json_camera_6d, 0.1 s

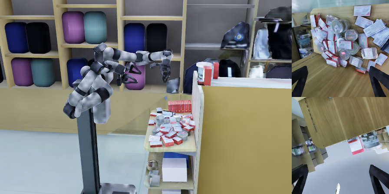R -48 -117 1559, 91 40 8, 21 -63 75, 89. L 127 -120 1795, -10 97 -22, 11 24 97, 89. Camera 782, 0 -94 -34
{"right": {"position": [-0.048, -0.117, 1.559], "rotation": [-0.349, 0.668, 0.657, 0.212, -0.627, 0.750], "gripper": 0.089}, "left": {"position": [0.127, -0.120, 1.795], "rotation": [-0.989, -0.074, 0.129, 0.109, 0.235, 0.966], "gripper": 0.089}}

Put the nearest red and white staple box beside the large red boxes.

{"right": {"position": [-0.048, -0.117, 1.559], "rotation": [-0.349, 0.668, 0.657, 0.212, -0.627, 0.750], "gripper": 0.089}, "left": {"position": [0.111, -0.088, 1.801], "rotation": [-0.982, -0.113, 0.154, 0.146, 0.074, 0.986], "gripper": 0.089}}
